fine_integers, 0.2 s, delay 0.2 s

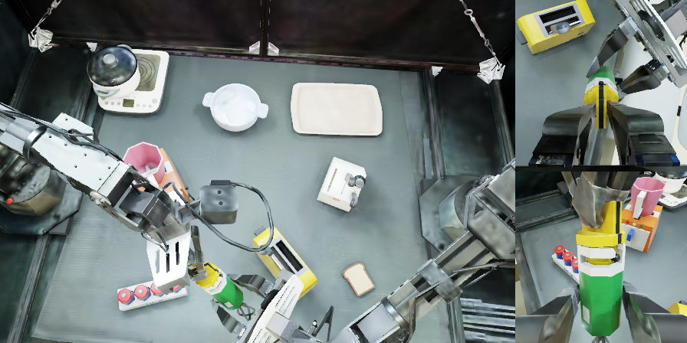R -206 26 176, 42 74 -53, 87 -50 0, 38. L -187 61 237, -26 -44 -86, -89 -23 39, 9. Camera -305 -25 877, 41 1 -91, 7 -100 2
-20607,2557,17571,-20643,-11961,-11452,3786,-18684,6051,23733,21220,-15129,686,948

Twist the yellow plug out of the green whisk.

-20775,2477,17318,-20718,-12009,-11372,0,-18211,6752,25077,21118,-15065,678,0
